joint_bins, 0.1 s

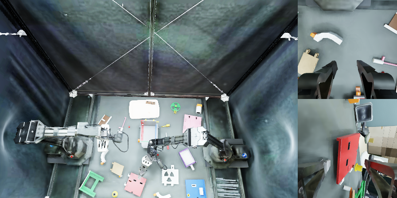R joints -4 38 8 -98 -59 -41, -153 41 40, -83 32 -46, -43 16 89, 64. L joints 5 -25 37 0 77 5, 25 259 171, 0 1 -100, 100 0 0, 34. Camera -212 12 1254, 44 -1 -90, 2 -100 2

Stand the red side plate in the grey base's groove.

128 128 128 128 128 128 255 128 128 128 128 128 128 137
